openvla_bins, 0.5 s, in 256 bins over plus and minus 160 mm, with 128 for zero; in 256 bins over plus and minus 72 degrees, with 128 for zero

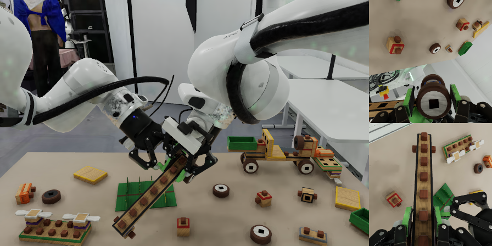R -26 113 665, -50 81 31, -75 -59 30, 32. L -22 99 714, 72 69 -7, 65 -64 40, 59. Camera 528, 0 -93 -36

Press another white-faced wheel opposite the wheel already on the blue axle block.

134 124 130 128 146 131 1 80 111 108 129 111 131 228
